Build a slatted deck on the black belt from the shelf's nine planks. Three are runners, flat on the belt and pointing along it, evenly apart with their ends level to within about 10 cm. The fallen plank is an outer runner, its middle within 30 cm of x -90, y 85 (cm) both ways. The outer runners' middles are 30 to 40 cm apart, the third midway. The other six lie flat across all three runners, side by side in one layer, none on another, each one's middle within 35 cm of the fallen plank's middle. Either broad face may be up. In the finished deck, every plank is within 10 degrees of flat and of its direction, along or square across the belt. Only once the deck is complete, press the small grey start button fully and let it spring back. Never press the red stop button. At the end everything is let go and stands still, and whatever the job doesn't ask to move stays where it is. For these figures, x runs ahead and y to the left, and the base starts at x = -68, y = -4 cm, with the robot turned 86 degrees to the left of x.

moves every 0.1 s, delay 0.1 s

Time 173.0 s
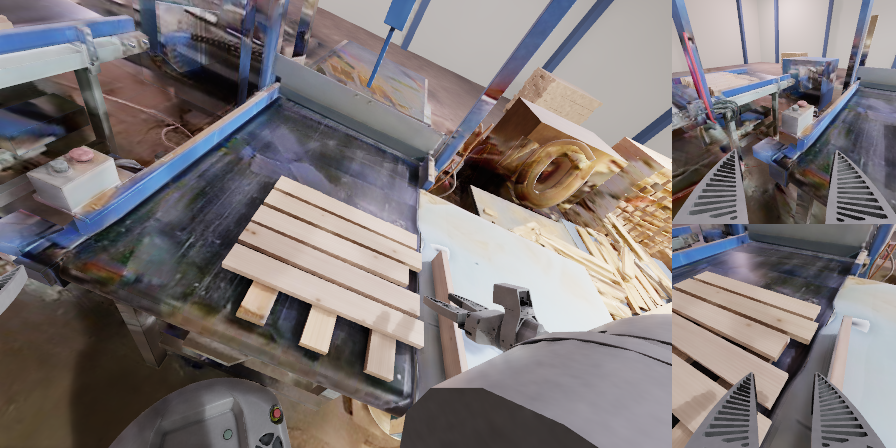C544 R617632336483569571597499524075e599558199 L412607294466538586593500536119e471552142 E471551

R538501497502516501500
R536501497501515501500
R530501498501512501500
R523501498501509500500
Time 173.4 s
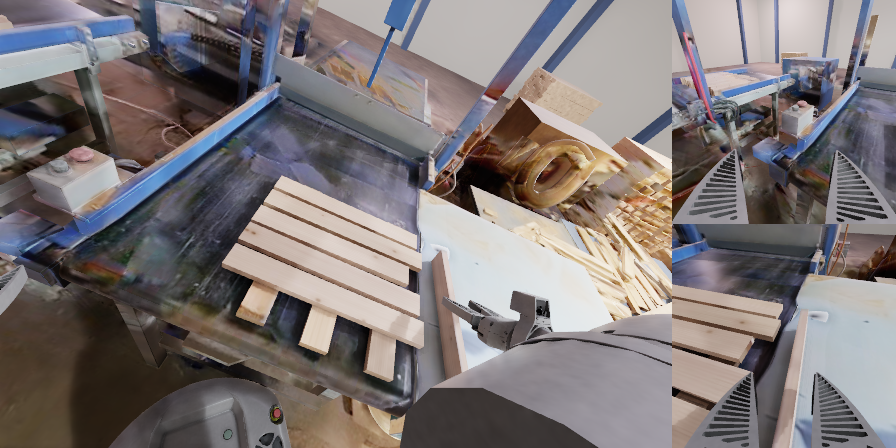C544 R632632336498567574600499504075e595562199 L412607294466538586593500536119e471552142 E471551

R519501498501508500500
R516501498501507501500
R514501498501506501500
R512500498500505500500
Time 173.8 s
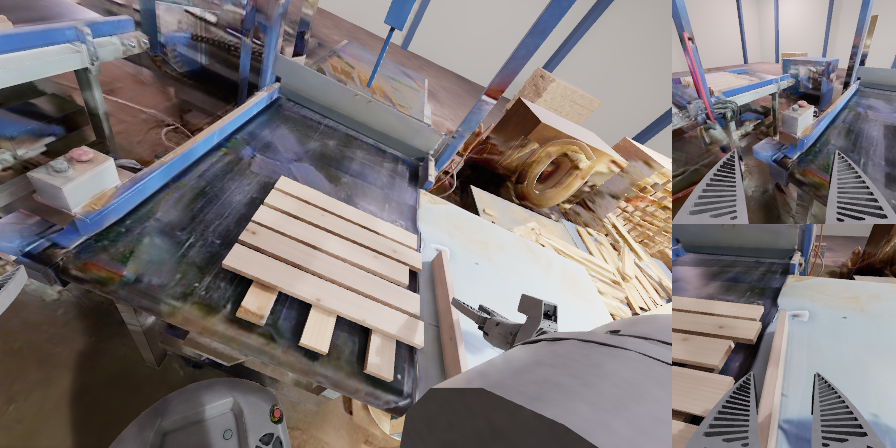C544 R639633336505565575600499494075e593565200 L412607294466538586593500536119e471552142 E471551

R509500498500504500500
R506500499
R503500499
R505500499500502501500
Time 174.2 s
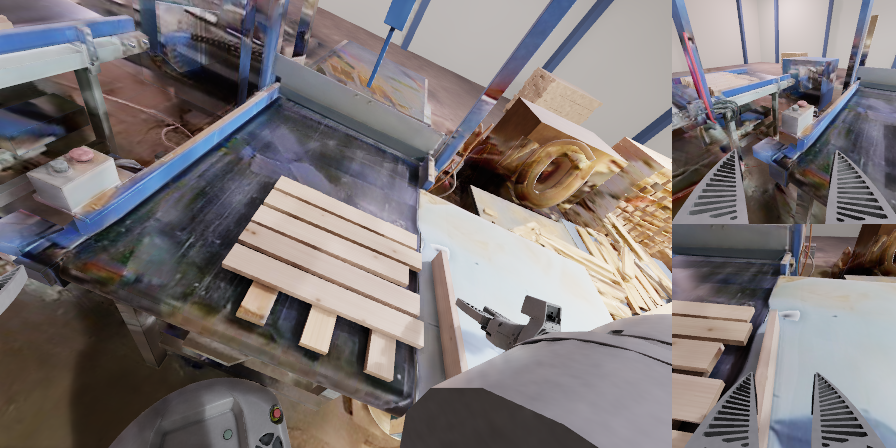C544 R643633336509565575599499490075e592566200 L412607294466538586593500536119e471552142 E471551

R505500499500503501500
R506500499500503500500
R505500499
R503499499
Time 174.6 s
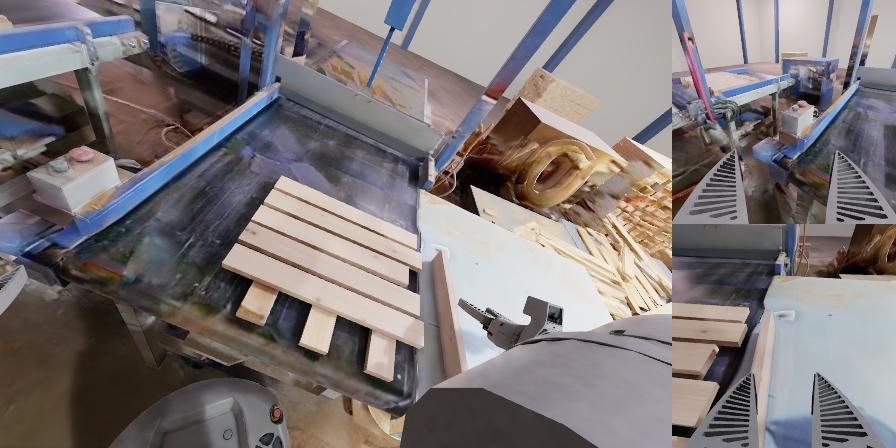C544 R645633336511565575599499487075e592567201 L412607294466538586593500536119e471552142 E471551

R502500499
hold
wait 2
R495502490
R489504481
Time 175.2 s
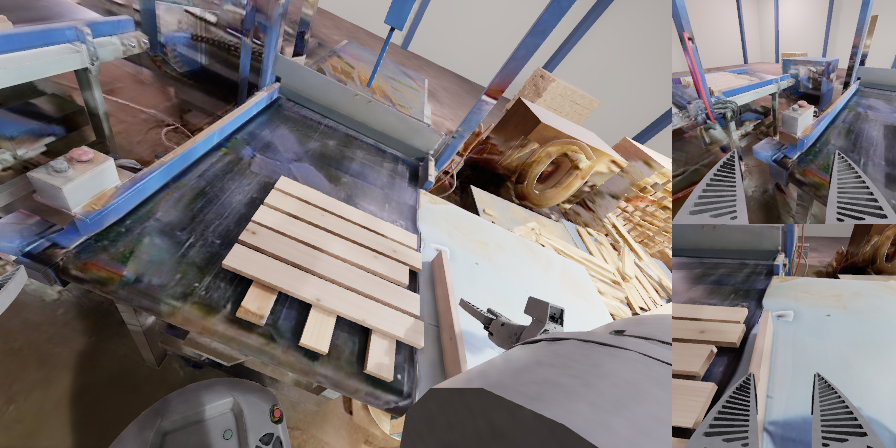C544 R645633335511565575599499486075e591567200 L412607294466538586593500536119e471552142 E471551

R492506484
R498507492
R499509492
R499510487
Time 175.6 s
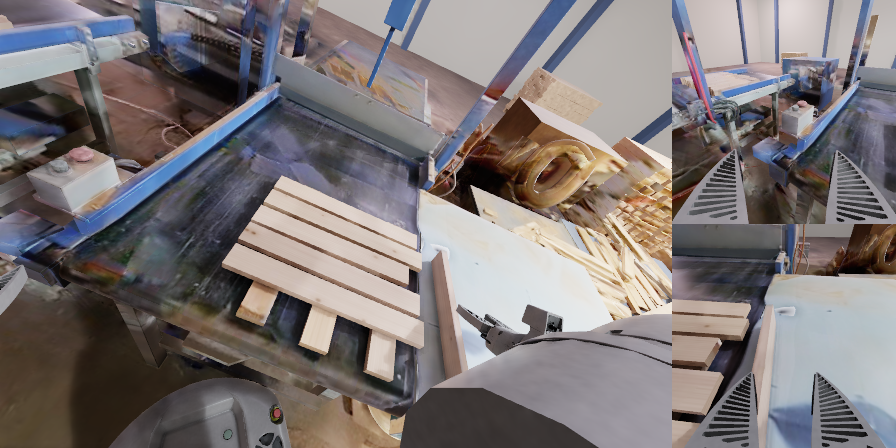C544 R643635331511565575599499486075e587566197 L412607294466538586593500536119e471552142 E471551

R503507488
R508503491
R512502494
R516502494
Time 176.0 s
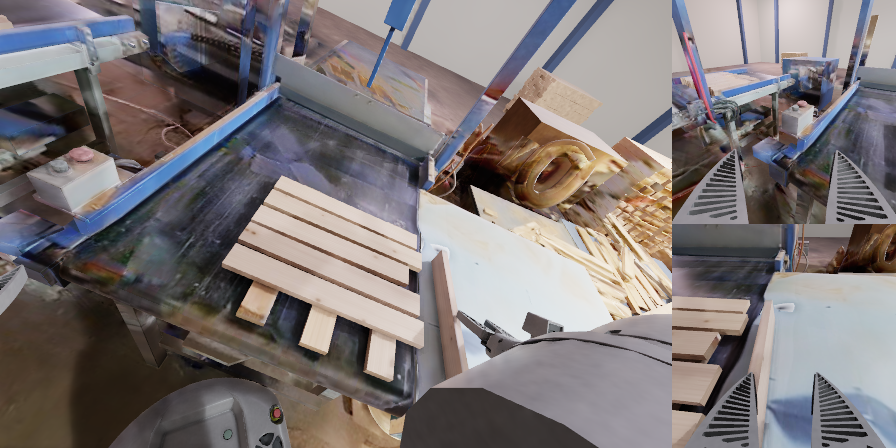C544 R644636329511564576599500486075e586565196 L412607294466538586593500536119e471552142 E471551

R516503494
R516504494
R515504494
R512503495
